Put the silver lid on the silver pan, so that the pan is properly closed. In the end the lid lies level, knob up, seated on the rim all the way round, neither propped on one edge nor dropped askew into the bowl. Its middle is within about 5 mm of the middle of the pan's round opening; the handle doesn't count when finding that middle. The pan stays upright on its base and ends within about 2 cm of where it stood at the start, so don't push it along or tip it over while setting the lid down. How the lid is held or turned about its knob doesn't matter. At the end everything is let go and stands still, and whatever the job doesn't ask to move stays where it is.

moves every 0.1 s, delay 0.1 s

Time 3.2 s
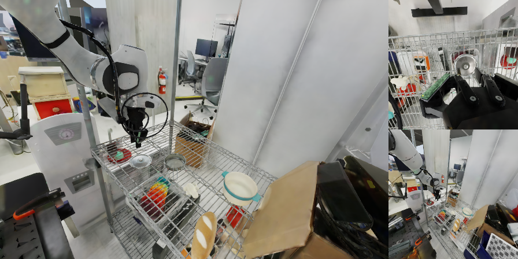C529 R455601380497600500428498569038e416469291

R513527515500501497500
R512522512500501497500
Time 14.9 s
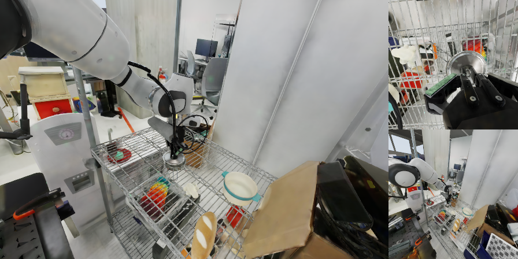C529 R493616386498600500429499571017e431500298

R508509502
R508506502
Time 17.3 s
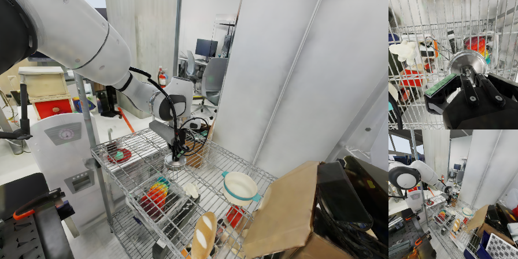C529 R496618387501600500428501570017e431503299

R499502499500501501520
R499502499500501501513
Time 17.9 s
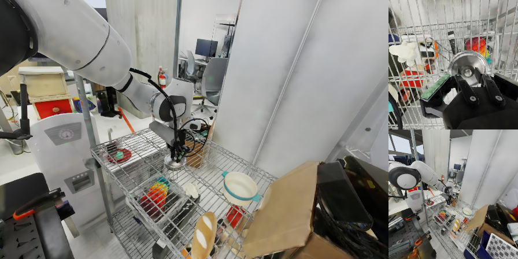C529 R496619386500600499429501570037e431503299

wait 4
R499495501501500500506
R499490501501500500506
R499477501500500500523
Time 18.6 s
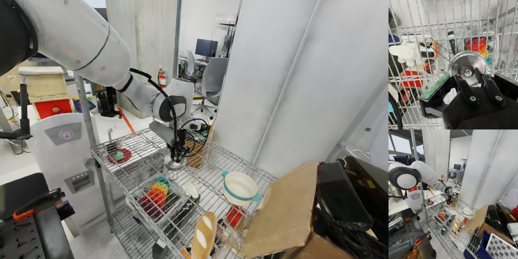C529 R496619386500600499429501570041e431503299

R499465500500500500518
R499450499500500501533
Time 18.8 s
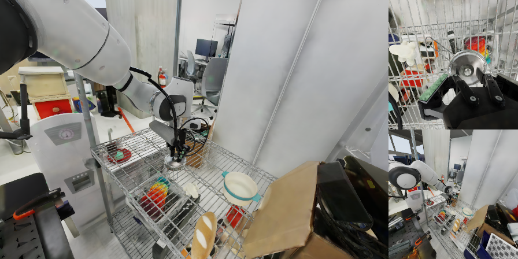C529 R496618387501600500429500570050e431502299

R497440497500500501524
R495442495499500501524
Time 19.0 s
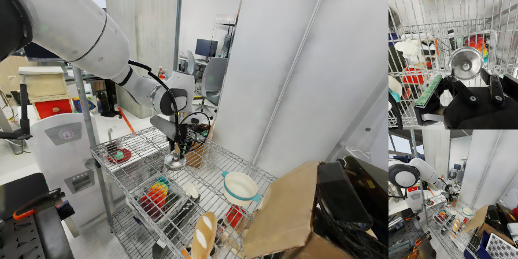C529 R497611388501600501429500570068e431499299

R493447493499500501516
R492462491499500502507
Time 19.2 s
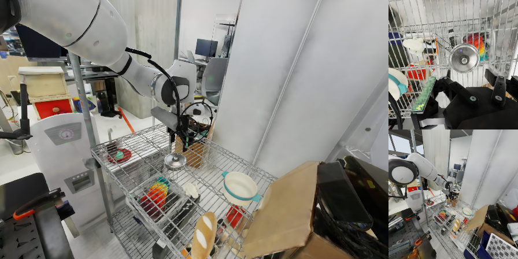C529 R498603389502600501429500570084e430495298

R491474491
R492486491
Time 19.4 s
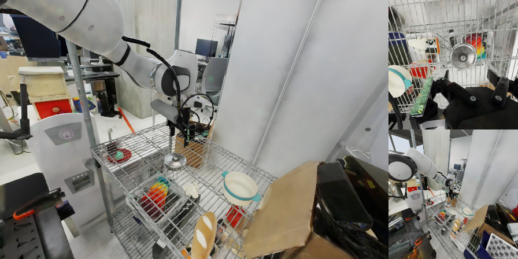C529 R497597389501600501429500570087e429492297

R493493491
R493496492
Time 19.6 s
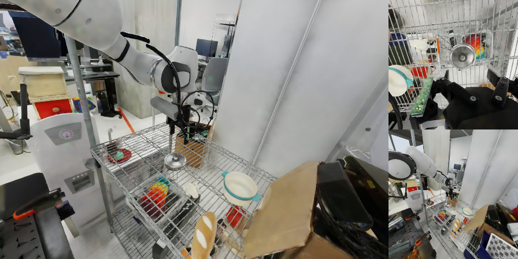C529 R497595389501600501429500571087e429491296

R493496493
R494495494
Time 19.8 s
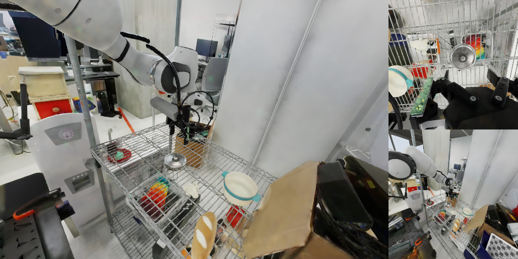C529 R497595388501600501429500571087e429491296

R494495494
R495494495
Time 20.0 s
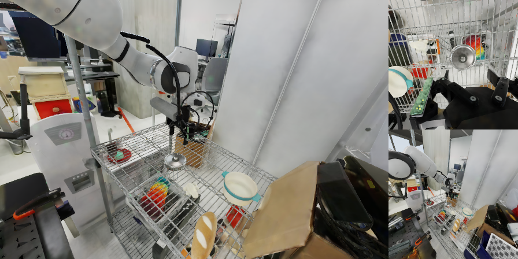C529 R497595388501600500429500571087e429490296

R496495495
R498497497
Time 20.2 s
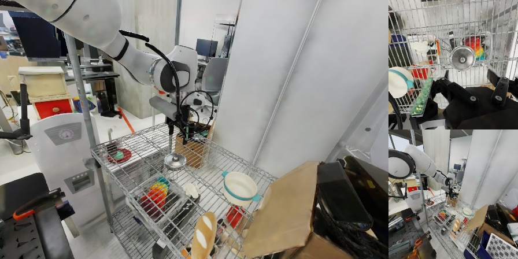C529 R496595387500600500429500571087e429489296

R499499498
hold
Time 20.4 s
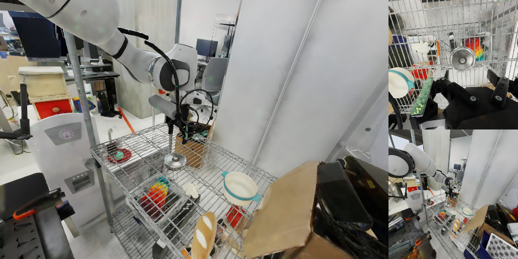C529 R495594387500600500429500571087e429488295

R501502501
R501502502
